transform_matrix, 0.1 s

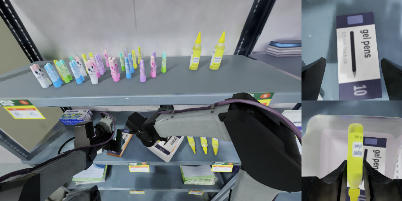R 306 -21 111, 81 -40 -43, -45 -89 -3, 23. L 283 231 61, 84 -27 -47, -31 -95 1, 86. Camera -84 10 557, 82 7 -57, 6 -100 -3
right matrix: 0.377 -0.453 0.808 0.306 -0.219 -0.891 -0.397 -0.021 0.900 -0.028 -0.435 0.111; gripper: 0.023
left matrix: 0.453 -0.306 0.837 0.283 -0.138 -0.952 -0.273 0.231 0.881 0.008 -0.474 0.061; gripper: 0.086

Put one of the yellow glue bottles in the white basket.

right matrix: 0.366 -0.448 0.815 0.307 -0.241 -0.892 -0.383 -0.011 0.899 -0.056 -0.434 0.107; gripper: 0.012
left gripper: 0.087
